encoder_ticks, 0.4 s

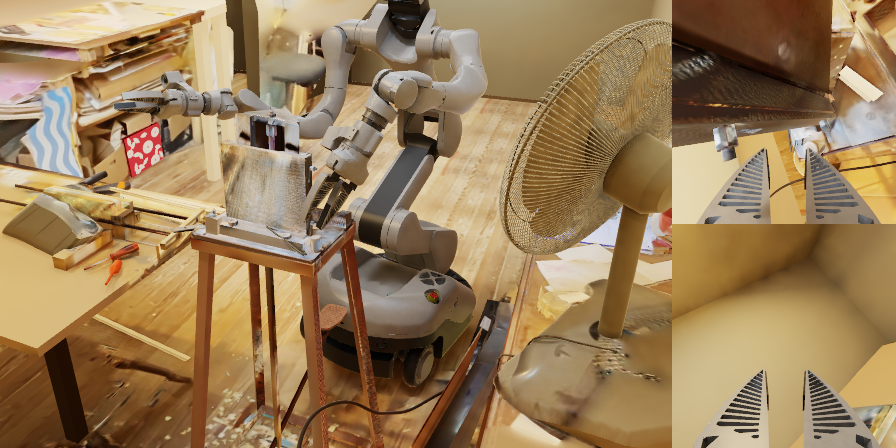R joints -32 5 30 -108 32 -28 4, 747 -454 326, 96 -20 21, -2 -78 -62, 48. L joints -23 33 46 -51 26 -8 -70, 810 239 189, 55 -26 -79, -78 18 -60, 49. Base. Camera 1826 998 825, -73 -50 -46, -57 82 0
1684,2107,2385,821,2411,1730,2091,48,1785,2422,2567,1469,2343,1955,1251,49,0,0,2048

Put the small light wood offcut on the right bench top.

1684,2107,2385,821,2411,1730,2091,49,1796,2471,2589,1373,2313,2043,1235,77,0,0,2048
